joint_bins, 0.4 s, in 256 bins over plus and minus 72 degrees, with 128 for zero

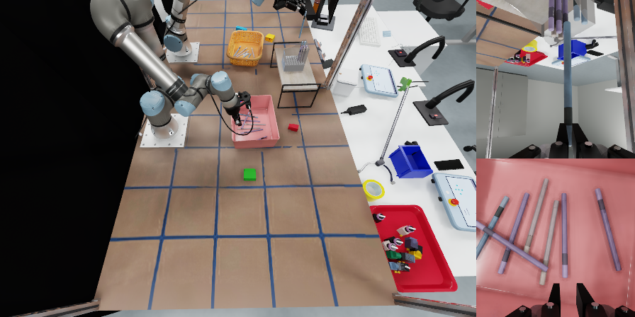R joints 62 -96 140 -146 -80 -38, 427 -395 102, 25 5 -97, 21 -98 0, 17. L joints -89 -115 -85 -11 41 -155, 762 55 431, 57 -74 -34, 79 61 0, 7. Camera 420 -1111 979, 0 49 -87, 100 -1 -1

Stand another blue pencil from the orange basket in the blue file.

128 128 128 128 128 128 50 128 128 128 128 128 128 1
